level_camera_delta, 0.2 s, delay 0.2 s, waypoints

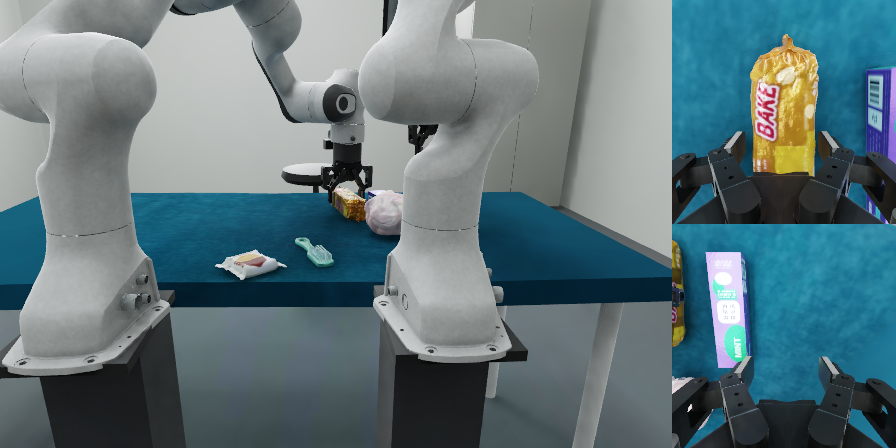R 252 183 1194, 0 100 0, 92 0 40, 62. L 29 303 1178, -1 100 -2, 96 1 27, 70. Camera 339, 0 30 95, 100 0 0

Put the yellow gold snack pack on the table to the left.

R501500500500499501500 L502504502502499499480
